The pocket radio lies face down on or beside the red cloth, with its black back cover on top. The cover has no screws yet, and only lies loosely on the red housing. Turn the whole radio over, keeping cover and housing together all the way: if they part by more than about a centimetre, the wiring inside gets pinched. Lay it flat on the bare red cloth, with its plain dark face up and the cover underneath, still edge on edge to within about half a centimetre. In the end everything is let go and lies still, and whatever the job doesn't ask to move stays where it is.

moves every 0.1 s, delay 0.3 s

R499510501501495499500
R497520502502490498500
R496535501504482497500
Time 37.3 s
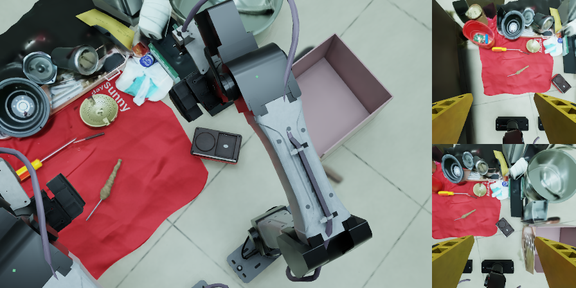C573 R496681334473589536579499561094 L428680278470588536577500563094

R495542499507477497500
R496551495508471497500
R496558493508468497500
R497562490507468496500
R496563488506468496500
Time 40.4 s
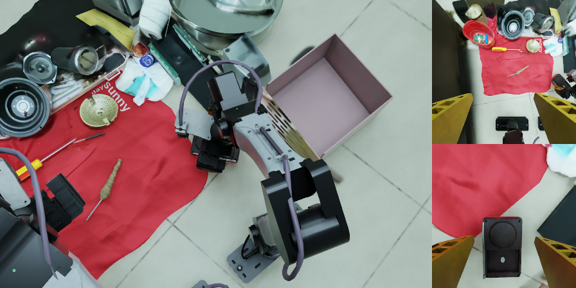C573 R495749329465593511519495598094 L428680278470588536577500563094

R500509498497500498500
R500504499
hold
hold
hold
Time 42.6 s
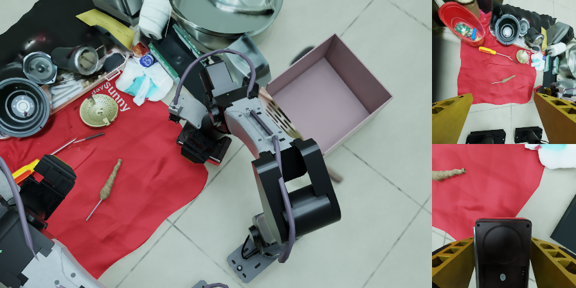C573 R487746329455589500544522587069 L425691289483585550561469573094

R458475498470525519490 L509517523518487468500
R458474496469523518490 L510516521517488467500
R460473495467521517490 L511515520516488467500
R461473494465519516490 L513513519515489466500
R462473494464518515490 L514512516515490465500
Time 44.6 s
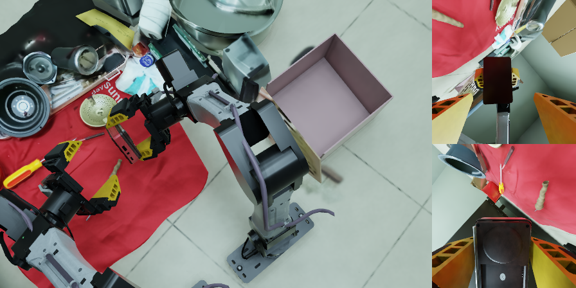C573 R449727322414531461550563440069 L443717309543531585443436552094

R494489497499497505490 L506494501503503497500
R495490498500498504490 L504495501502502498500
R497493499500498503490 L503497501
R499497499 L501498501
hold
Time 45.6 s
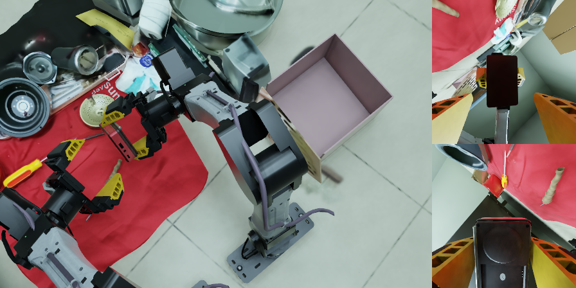C573 R448723321413526458549563439069 L444715310545527585441437551094

L507494516501505502500
L511494520501507502500
L515496521501508502500
L518498520500509502500
L517500516499508501500
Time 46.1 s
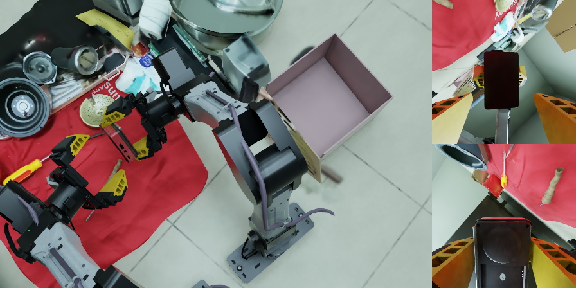C573 R448723321413526458549563440069 L447715313549527583444437554094

L516501514499507501500
L508501508500504501500
L501500506
L496499504
L496498504
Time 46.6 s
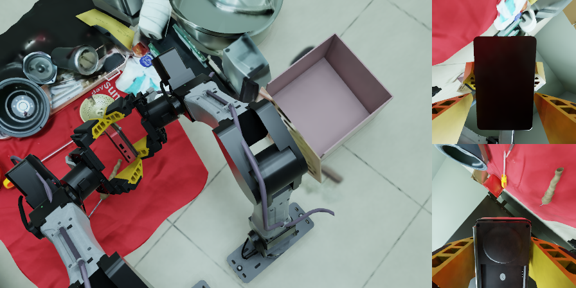C573 R448723321413526458549563440069 L457715319560527576451438561094

L496498504
L496498504
L496498503
L497499502
L498500501
hold
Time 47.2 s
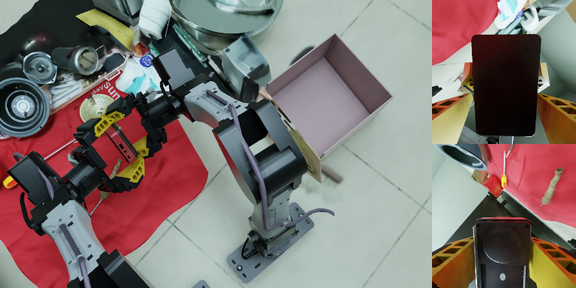C573 R448723321413526458549563440069 L457715319561527575451438561094

hold
L499501500500499501463
L499500500500499501463
L500501499499500500482
L500501499499500500489
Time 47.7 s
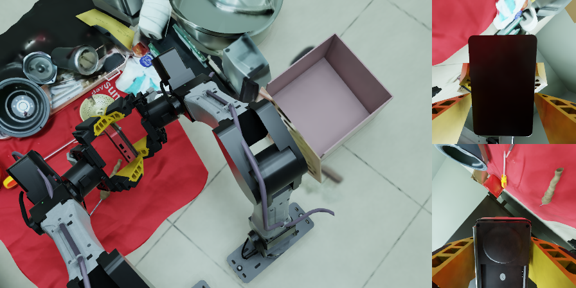C573 R448723321413526458549563440069 L456715320560527575452437561085

L500500500499500500489
L500500500499500500488
R500500500500500500526
R500500500500500500526
R500501500501500500515
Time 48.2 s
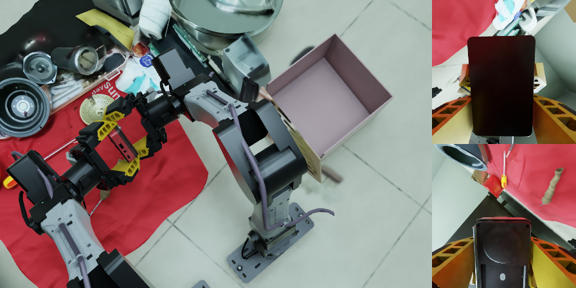C573 R448723321413526458549563439069 L456715320560527575452437561069

L501497500
L501496500
L501496500
R508500505500503500500 L501496500
R515500509500506499500 L501497500
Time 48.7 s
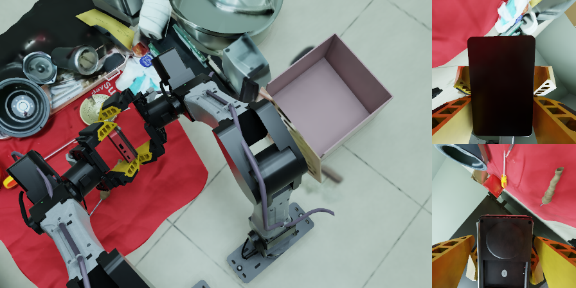C573 R448723321413526458549563439093 L456716320559529575452438562069

R524500516500510499500 L501498500
R530497523500513500500 L501498500
R532489531508515499500 L503502501500500503490
R531484536515515498500 L505506503499501506490
R527479536525511494500 L509514505497502514490
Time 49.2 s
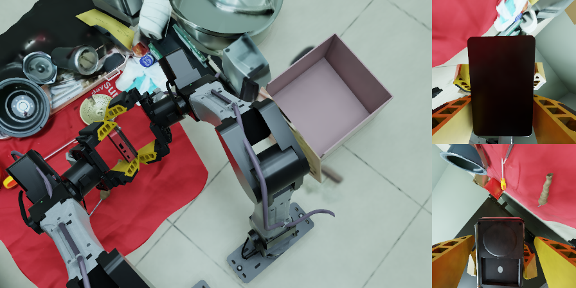C573 R451725323412527461546561436093 L456715320560528575452438562069

R523478535532508490500 L510521506495503520490
R518474535539504488500 L511528505494505528490
R518471534543501486500 L510532505493506535490
R520471530543499484500 L508533504494508539490
R522472527543497482500 L505532501494510541490
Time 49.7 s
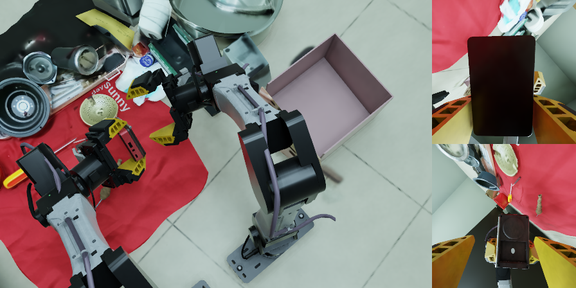C573 R461720334410538479542569442093 L461719321560536571462435566069

R524471523542495481500 L500529498494511542490
R526470520541493480500 L497527497495512543490
R528468516540491479500 L494524496495514543490
R530466514539490478500 L492521494495515542490
R531465510538488477500 L489518493496516542490
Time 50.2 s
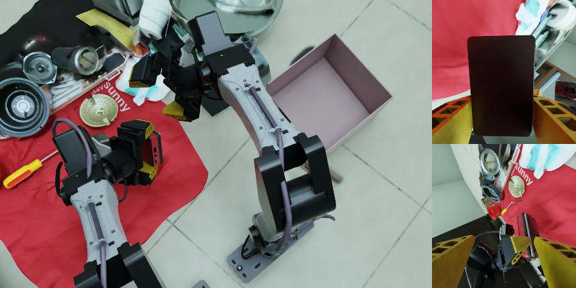C573 R467711340420560496560577478093 L468732322550565557501434575069

R532464506537486476500 L486516493496516542490
R533463501535485474500 L484515492495517541490
R535462499534484474500 L483514490494518541490
R537461497532483473500 L481514491494518541490
R540461494531483472500 L480514491494519540490
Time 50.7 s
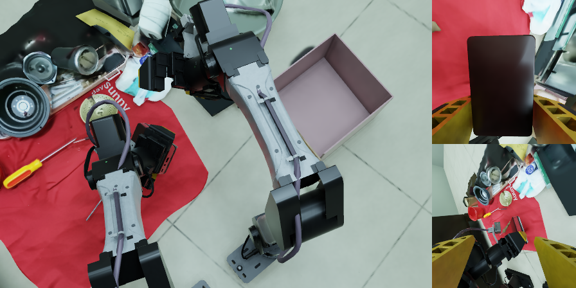C573 R477700340439578511579559518093 L471741319529586541546450573069

R538464493528484474500 L479517491494516537490
R536467494525485476500 L479520490493514533490
R530473496520488480500 L480526489493510528490
R525478497516491484500 L482529486493507523490
R518484499512495489500 L483526487494503518490
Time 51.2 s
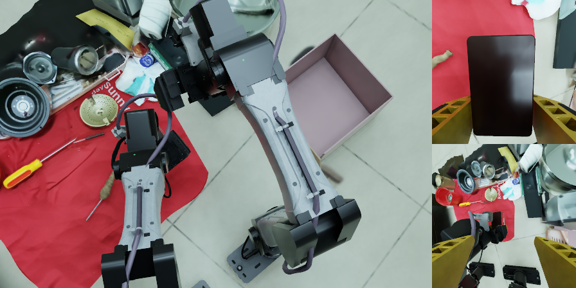C573 R489688335461589525583522551093 L471745319503594533580478556069

R513487500509498494500 L485521487495500514490
R509489501506500496500 L486514489497499511490
R508490500505501498500 L487510490497498509490
R507490500505502499500 L488507490497498508490
R506491500504502499500 L489507491498497508490
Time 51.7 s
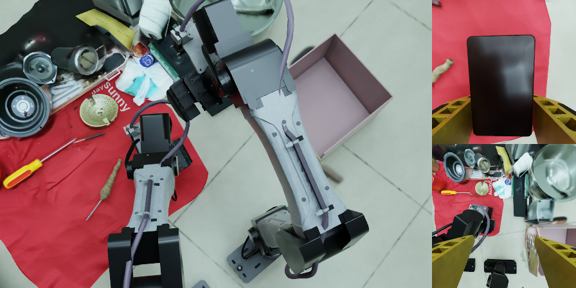C573 R495684334471590532579503562093 L469753318490595530587494548069

R505491500504502499500 L489506491498497508490
R504494500503502500500 L489506491498497507490
R502498500 L490505492498497506490
L492502496499498505490
L495500498500498503490
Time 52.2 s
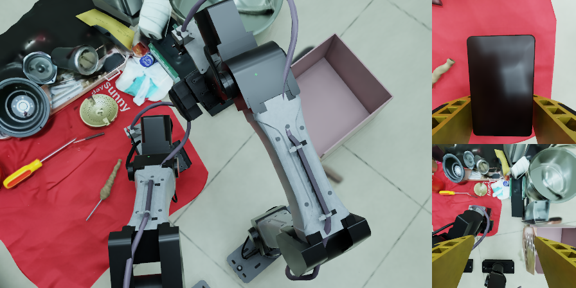C573 R496682334472589536579500562093 L468754317488595529588496548069

L497500499
hold
hold
hold
hold
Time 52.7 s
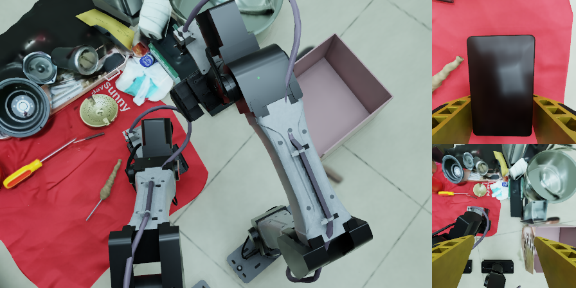C573 R497681334472589537579499561093 L466755315483595527587502549069

hold
hold
hold
hold
hold
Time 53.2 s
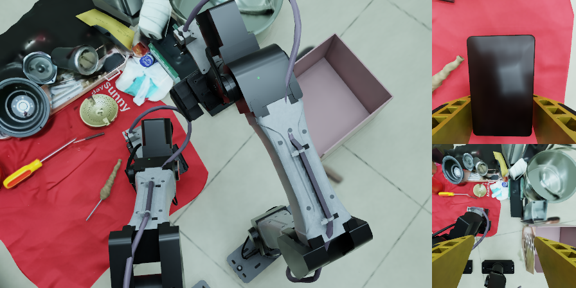C573 R497681334472589537579499561093 L466755315483595527587502550069

R500502500
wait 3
L501502500499501500490
L501505500
L500506500
L501509500498500500490
L501512498496500500490
L501512498496500500490
L501511499497501500490
L500500500500500500490
L500500500
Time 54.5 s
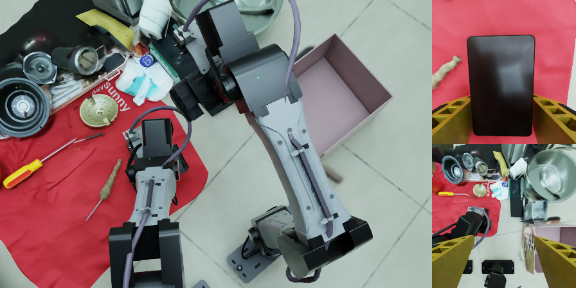C573 R497681334472589537579499561093 L466757315483595527587502550069

hold
hold
L500500499500500500525
L500500499500500500525
L500501499499500500517
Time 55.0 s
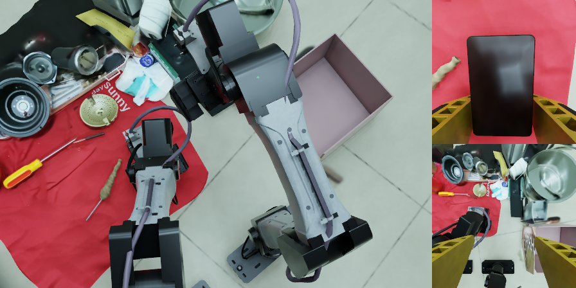C573 R496681334472589537579499561093 L466757316483595528587501550069

hold
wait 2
L500493499501500500500
L500486498502500500500
L500475499505500500500
L500465501508500501500
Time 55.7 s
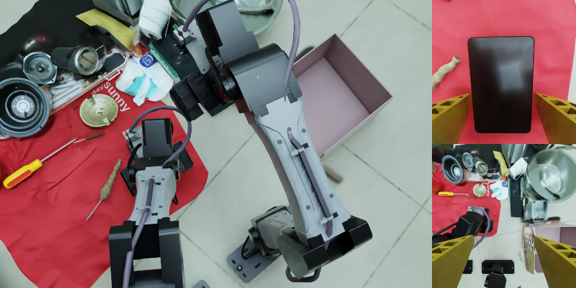C573 R496681334472589537579499561093 L466757316483595528587501550093

L500462501510500501500
L500462501510500501500
L495462500509500501500
L490462500507499501500
L481460501506499501500
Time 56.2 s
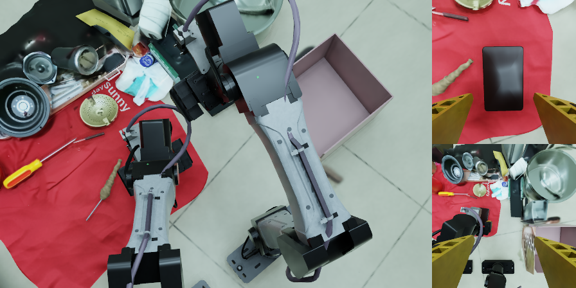C573 R496681334472589537579499561093 L466747315482592534587498550093

L474456504506499501500
L473457505506500502500
L476461504505501502500
L485473504504502501500
L493481505503503501500
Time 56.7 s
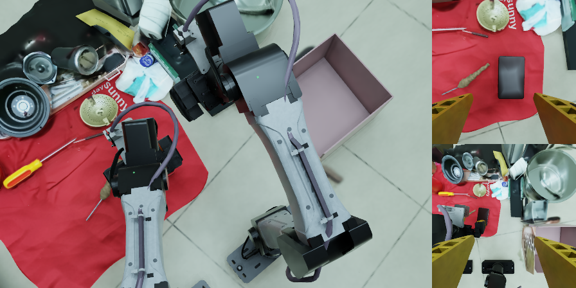C573 R496681334472589537579499561093 L460734313480590538584497554093

L498487505503503500500
L499489505503502500500
L498489505503502500500
L498488505503501501500
L498490504503501501500
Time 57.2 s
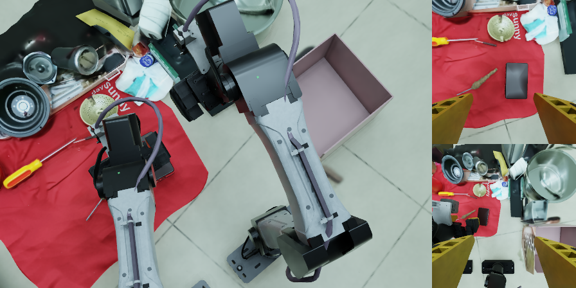C573 R496681334472589537579499561093 L456729313479590538584497553093

L499494502
L499497501
hold
hold
hold
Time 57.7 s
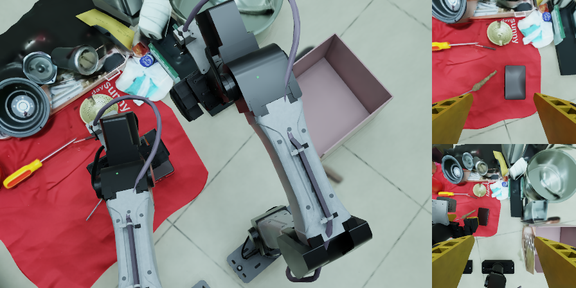C573 R496681334472589537579499561093 L455726314479589541585496552093

hold
hold
hold
hold
hold
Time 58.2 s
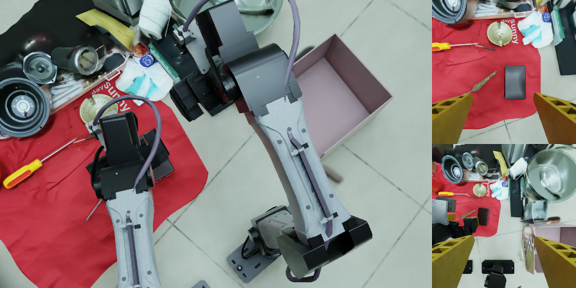C573 R496681334472589537579499561093 L455726314479589541585496552093

hold
hold
hold
hold
hold
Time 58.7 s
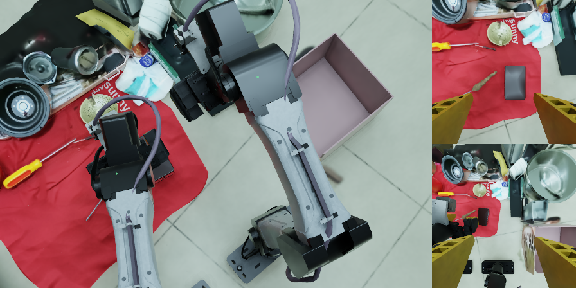C573 R496681334472589537579499561093 L455726314479589541585496552093

hold
hold
hold
hold
hold
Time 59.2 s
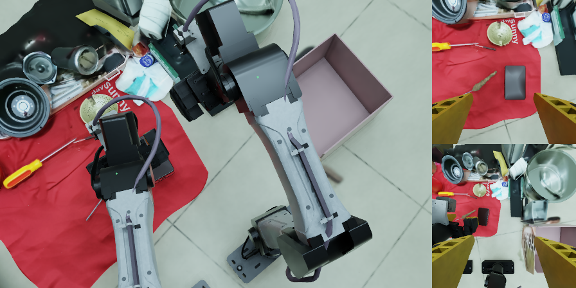C573 R496681334472589537579499561093 L455726314479589541585496552093

done
